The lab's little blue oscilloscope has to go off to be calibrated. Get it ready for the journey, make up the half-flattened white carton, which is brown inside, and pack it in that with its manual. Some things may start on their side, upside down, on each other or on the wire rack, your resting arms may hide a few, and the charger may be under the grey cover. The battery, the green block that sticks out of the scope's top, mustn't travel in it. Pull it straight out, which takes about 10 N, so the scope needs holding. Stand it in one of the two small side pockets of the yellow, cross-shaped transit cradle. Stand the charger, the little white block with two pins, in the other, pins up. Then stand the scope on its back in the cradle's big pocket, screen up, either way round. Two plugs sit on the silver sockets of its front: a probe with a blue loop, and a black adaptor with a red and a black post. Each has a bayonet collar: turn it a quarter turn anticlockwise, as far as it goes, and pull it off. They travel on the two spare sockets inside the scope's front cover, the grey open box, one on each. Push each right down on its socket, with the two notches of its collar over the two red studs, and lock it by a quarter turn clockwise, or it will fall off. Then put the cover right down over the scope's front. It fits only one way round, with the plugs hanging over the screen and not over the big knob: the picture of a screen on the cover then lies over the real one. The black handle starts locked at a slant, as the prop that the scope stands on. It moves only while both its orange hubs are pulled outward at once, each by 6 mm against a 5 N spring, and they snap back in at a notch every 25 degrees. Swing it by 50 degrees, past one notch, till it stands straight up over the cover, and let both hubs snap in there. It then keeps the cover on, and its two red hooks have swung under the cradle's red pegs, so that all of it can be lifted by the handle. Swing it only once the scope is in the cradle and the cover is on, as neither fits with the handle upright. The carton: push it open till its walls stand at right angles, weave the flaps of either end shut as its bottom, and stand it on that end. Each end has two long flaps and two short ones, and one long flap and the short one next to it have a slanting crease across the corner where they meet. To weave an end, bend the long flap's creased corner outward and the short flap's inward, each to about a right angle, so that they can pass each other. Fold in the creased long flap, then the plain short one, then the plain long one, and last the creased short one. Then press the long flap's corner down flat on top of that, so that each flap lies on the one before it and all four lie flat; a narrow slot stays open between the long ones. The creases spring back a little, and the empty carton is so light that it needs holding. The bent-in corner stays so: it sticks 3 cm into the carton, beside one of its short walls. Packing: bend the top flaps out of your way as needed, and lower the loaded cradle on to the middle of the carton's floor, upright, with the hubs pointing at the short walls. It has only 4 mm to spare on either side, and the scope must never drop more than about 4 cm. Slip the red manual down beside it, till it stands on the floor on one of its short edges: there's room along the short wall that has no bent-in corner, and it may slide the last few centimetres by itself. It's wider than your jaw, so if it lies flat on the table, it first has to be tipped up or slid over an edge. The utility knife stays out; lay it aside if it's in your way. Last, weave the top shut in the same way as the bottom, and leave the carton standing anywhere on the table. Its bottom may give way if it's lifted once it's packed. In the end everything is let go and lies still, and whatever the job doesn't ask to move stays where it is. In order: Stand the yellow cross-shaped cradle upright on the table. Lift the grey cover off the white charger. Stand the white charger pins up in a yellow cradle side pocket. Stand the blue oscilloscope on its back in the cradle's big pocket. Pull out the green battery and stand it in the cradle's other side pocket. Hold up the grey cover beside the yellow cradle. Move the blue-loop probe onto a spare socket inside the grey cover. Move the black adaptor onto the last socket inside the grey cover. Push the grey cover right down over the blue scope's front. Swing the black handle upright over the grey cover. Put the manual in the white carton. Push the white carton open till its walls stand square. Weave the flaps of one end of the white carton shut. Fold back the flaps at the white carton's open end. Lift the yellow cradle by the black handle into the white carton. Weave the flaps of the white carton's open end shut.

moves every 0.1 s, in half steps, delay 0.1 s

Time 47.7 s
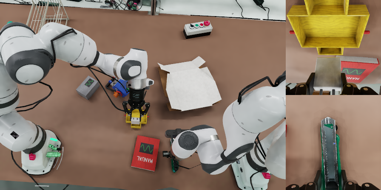C565 R541777295500600500600500501035e604615302 L491756337495573432600500493045e410628347

L503498499
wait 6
L502506501503498499490
L502512501504498500490
L498512499
L498512499506500501490
